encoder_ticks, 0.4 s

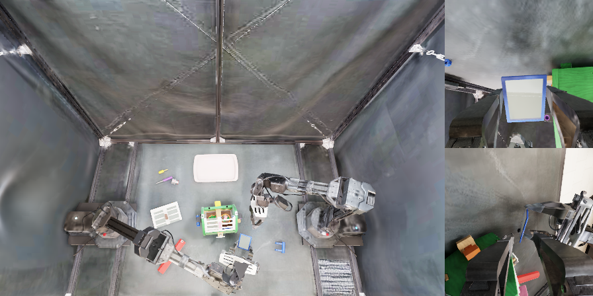R joints -21 -1 29 38 77 150, -21 -153 139, -62 5 -78, -78 7 63, 22. L joints -25 55 -40 47 81 70, -97 -113 61, 66 -30 -69, 31 94 -11, 49. Camera -208 8 1243, 44 -2 -90, 0 -100 3
1815,2037,2374,2480,2923,3755,22,1769,2669,1590,2588,2969,2843,49

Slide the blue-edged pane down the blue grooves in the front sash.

1800,2065,2367,2540,2914,3840,21,1773,2659,1594,2592,2966,2841,6
